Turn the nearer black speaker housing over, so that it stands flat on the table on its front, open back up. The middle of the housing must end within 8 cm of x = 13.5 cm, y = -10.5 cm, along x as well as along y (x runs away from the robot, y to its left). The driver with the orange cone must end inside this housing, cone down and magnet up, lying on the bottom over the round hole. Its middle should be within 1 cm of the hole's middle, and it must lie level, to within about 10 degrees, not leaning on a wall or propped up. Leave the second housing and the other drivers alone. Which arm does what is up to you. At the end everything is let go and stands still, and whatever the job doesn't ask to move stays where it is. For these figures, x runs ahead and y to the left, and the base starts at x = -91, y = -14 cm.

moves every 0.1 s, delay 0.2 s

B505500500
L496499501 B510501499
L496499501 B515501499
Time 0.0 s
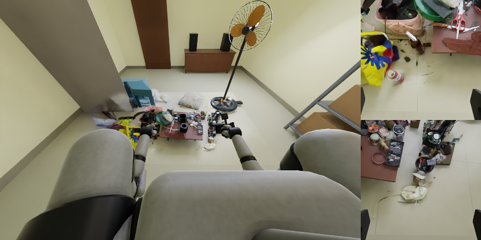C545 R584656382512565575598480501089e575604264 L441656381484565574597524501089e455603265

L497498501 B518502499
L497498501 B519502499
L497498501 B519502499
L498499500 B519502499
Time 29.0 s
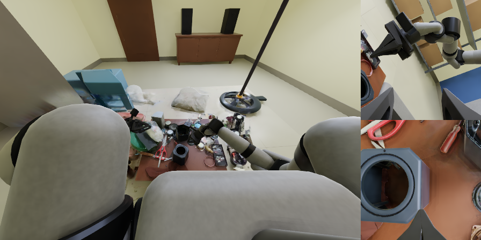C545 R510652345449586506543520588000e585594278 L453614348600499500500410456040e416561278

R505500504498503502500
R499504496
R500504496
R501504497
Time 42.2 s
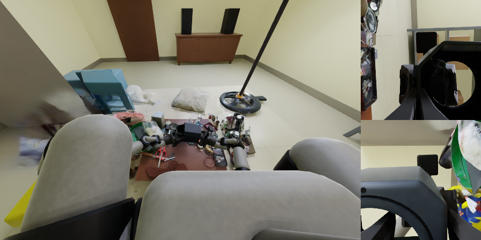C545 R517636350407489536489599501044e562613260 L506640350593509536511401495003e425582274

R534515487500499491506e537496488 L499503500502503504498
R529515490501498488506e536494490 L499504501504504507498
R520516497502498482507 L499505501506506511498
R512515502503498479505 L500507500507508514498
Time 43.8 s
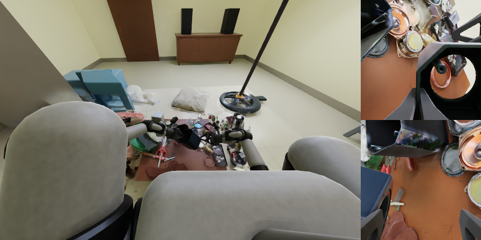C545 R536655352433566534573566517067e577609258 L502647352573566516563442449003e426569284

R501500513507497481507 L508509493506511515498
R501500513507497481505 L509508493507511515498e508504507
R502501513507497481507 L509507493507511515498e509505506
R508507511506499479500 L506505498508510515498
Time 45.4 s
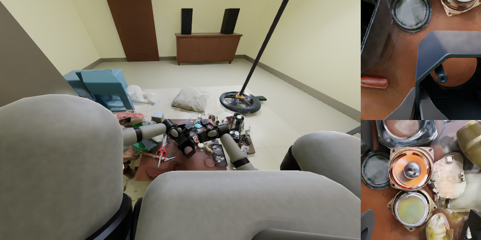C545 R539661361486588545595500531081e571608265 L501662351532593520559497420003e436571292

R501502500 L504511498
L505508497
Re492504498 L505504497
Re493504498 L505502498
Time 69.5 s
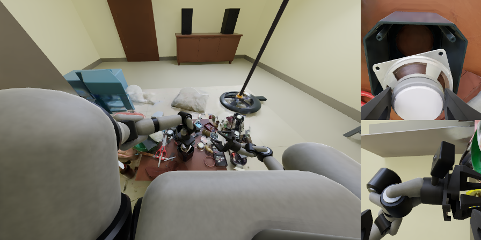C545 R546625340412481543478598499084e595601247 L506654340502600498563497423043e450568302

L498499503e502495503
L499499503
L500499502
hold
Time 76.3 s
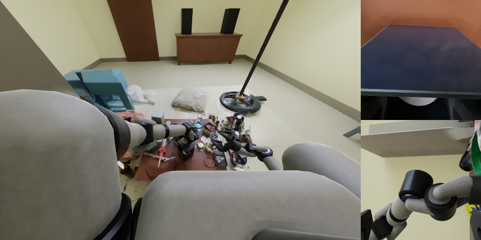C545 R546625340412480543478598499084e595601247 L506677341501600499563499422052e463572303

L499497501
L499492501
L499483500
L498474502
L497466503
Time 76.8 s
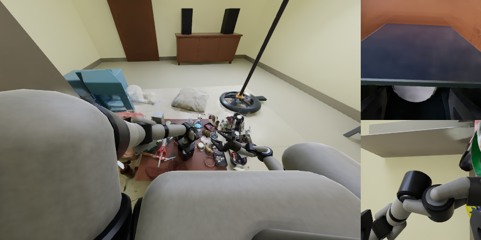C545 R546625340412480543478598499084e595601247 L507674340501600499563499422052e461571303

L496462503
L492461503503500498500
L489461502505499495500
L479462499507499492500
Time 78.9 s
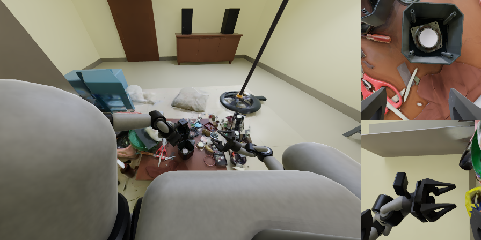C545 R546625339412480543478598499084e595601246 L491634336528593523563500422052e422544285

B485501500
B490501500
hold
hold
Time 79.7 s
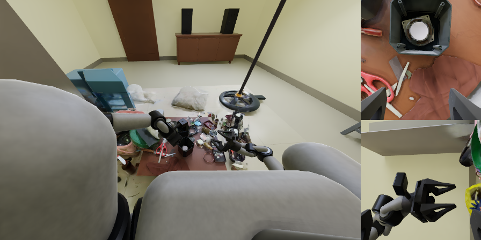C546 R551624340412480543478598499084e600600247 L496633337529593523563500423052e427543286

hold
hold
hold
hold
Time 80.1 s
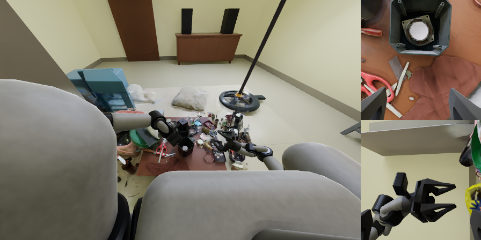C546 R551624340412480543478598499084e600600247 L496633337529593523563500423052e427543286

hold
hold
hold
hold
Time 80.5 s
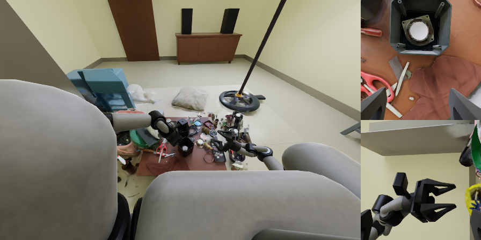C546 R551624340412480543478598499084e600600247 L496633337529593523563500423052e427543286

done
